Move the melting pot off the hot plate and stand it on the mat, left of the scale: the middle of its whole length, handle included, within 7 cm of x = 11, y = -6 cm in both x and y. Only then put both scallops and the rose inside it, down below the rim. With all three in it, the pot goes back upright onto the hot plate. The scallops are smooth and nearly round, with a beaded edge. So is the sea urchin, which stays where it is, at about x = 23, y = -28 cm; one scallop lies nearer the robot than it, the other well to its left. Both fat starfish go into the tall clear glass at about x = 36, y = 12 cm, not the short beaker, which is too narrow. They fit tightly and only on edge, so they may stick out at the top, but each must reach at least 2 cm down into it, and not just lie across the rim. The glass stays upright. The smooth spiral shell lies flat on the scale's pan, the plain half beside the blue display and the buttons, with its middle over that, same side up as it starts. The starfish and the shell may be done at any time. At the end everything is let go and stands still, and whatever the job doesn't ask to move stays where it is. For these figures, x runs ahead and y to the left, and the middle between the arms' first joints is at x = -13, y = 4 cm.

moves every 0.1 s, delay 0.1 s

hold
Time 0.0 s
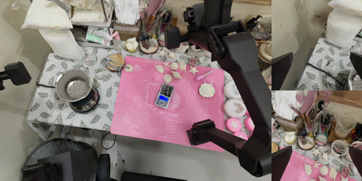C571 R539620346480566573597501526086 L392621308482565574597499525086

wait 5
R508515498495503500495 L513512492494508501500
R516529496489506499495 L527523483488516502500
R524545494483509499492 L541535474482523502500
R528552493481510499492 L547540469479527502500
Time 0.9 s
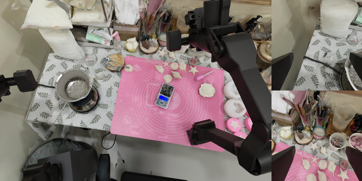C571 R544630345486575565598502519080 L401629302493575566600503507086

R531556493479511499492 L549543467478529503500
R530555493479511499494 L548542467478529503500
R530555492479512499492 L541535472482524502500
R530556492480512499500 L534528477485520501500
R530554492480511499500 L517515488492510501500
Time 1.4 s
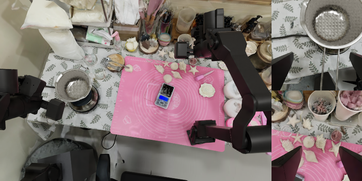C571 R559658341497594535600504497066 L423647286514592536593501463086

R530554492480511499495 L506505496497503500500
R524544493483509499500
R520535494487508499500
R510517498494504500500
R503505500
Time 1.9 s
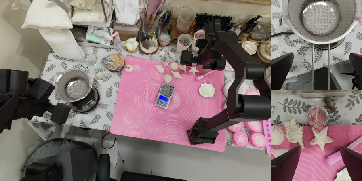C571 R571677338502599510598500482060 L425648285515593533591500459086

hold
hold
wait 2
R500511500 L500510500500500500466
R499523501 L500521500500501500466
R499524500 L500524500500501500479
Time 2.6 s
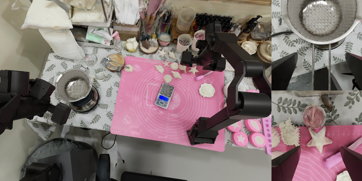C571 R570681338502599511598500483060 L425652285515593532591500460052

R500516500 L500521500
R500509500 L500516500500500500505
R500505500 L500512500
R500503500 L500505500
R500503500 L500502500
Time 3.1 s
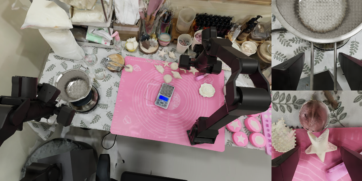C571 R570686338502599511598500483060 L425659285515593532591500459051

R500504500
R500503500
R500502499
hold
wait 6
R500502499500500500495 L500500500500500500460
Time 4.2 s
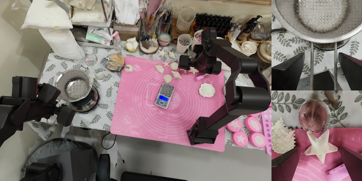C571 R570687338502599511598500483060 L425659285515593533591500459051

R500502499500500500495 L500500500500500500460
R500501499499500500492 L500500500500500500462
R500502499499500500492 L500500500500500500471
R500501500500500500492 L500500500500500500471
R500501499500500500492 L500500500500500500471
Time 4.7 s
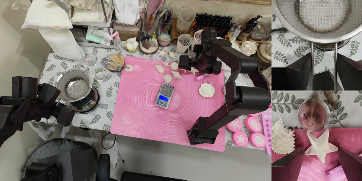C571 R570687338502599511598500482049 L425659285515593533591500459030

R500501499500500500495
R500501499499500500492
R500501500499500500495
R500502500500500500495
R499502500500499500506
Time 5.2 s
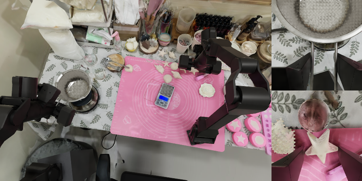C571 R570687338502599511598500483047 L425659285515593533591500459030

hold
R494486500499502501500 L510491498500498500490
R488472500498504502500 L520481496500497500490
R467465505497512505500 L537482494500493500490
R449467508496518508500 L549489492500490499490
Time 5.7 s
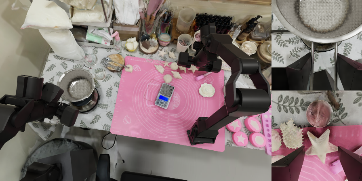C571 R565678339501600508597501477047 L432654284513593533593500462030

R438470510495522510500 L556497490500489499490
R438471510494522510500 L556500490500489499490
R437471510494522510500 L555508490500490500490
R438471510494522510500 L555513491500489500490
R438471510494523510500 L552520491500490500490
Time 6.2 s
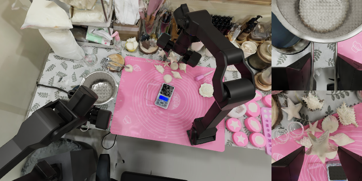C571 R534664344487599500580511441047 L461657279506593535598501480030

R438471509494523510500 L550524492500491499490
R438471509494522510500 L547529492500491499490
R438471509494522510500 L547531492500491499490
R449475508495518508500 L541530493500492500490
R460480506496514507500 L536527494500493500490
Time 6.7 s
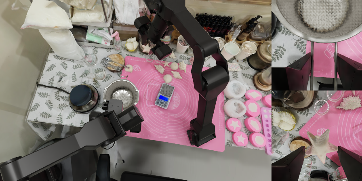C571 R504650348472596498549513414047 L484671275501593536600501495030

R480490504498507504500 L521521498500496500490
R493497501499503501500 L509516499
L502510500
L501507500
L500503500
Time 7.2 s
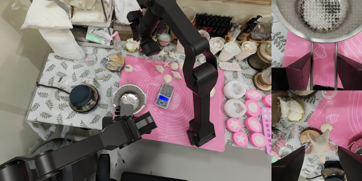C571 R499648349469595498544512411047 L489679274500593536600501499030

hold
hold
hold
L500501499500500501527
L500500500500500500527
L500500501500500500526
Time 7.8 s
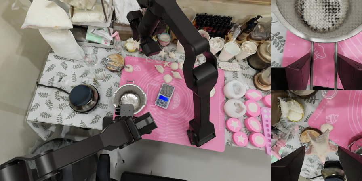C571 R499648349469595498544512411047 L489679274499593537600501499050

L500500500500500500505
hold
hold
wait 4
L499485498
L499471496501501501500
